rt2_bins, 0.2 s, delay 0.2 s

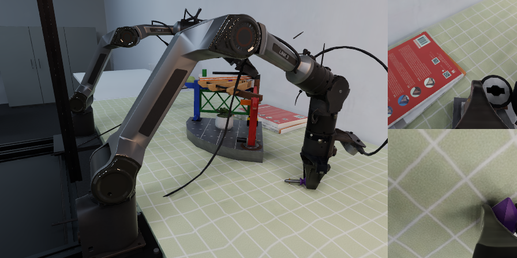R 439 -328 15, 0 0 -100, -65 -76 0, 21. L 539 29 218, 63 -48 -61, -60 -80 0, 29. Camera -46 -676 337, 42 84 -34, 89 -45 0

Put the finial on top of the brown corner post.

0 139 129 144 115 107 133 255 128 128 128 128 128 128 128
